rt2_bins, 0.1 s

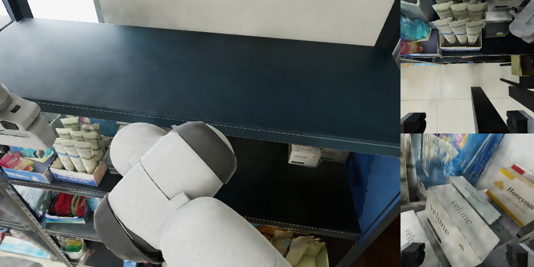R 563 206 125, 68 41 -61, 70 -61 38, 76. L 305 388 311, 2 -1 -100, 0 -100 1, 77. Camera -72 -110 837, 69 12 -71, 18 -98 0

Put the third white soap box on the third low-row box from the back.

0 129 128 126 134 135 124 1 128 128 128 128 128 128 2
